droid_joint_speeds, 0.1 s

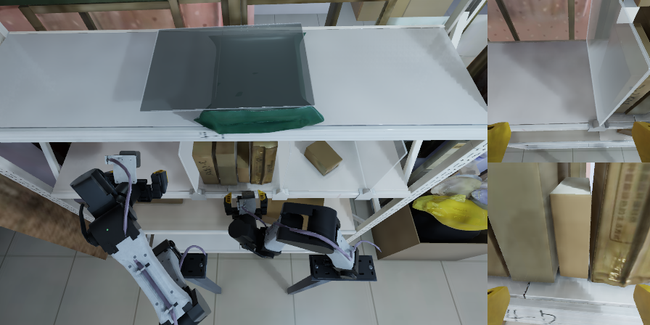R joints 77 119 39 57 69 22, 234 47 69, 98 11 -15, 11 -99 0, 94. L joints 40 40 65 -66 33 25, 195 324 314, 84 -1 -55, -1 -100 1, 94. Camera -127 23 961, 48 3 -87, 2 -100 -2

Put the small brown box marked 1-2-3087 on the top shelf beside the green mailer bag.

[-0.01, 0.18, 0.06, 0.29, 0.02, -0.14, 0.00, 0.00, 0.00, 0.00, 0.00, 0.00, 0.00, 0.00]
